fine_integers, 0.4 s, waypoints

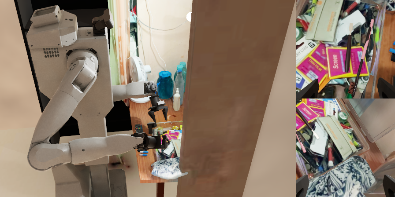R 379 -342 216, 66 48 -58, 74 -51 43, 88. L 421 -64 149, 16 -70 -69, -98 -22 -1, 70. Camera 144 -1528 1330, 11 82 -56, 99 -13 0
37859,-34160,21562,-22958,-15325,-14267,8831,42114,-6376,14883,19613,-15751,8432,6993

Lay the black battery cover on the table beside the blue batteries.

done
